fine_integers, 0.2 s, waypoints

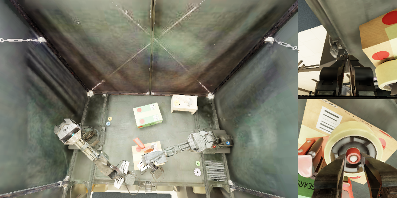R -159 6 152, -3 -4 -100, -65 76 -1, 24. L -253 127 123, -17 -47 -87, 94 -33 0, 0. Camera -175 8 1137, 44 0 -90, 2 -100 1
-15902,573,15222,10645,-29106,361,2357,-25267,12705,12286,22720,16069,-6019,0

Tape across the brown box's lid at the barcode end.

-15971,661,18476,10036,-27650,255,0,-25284,12704,12312,22717,16072,-6037,0
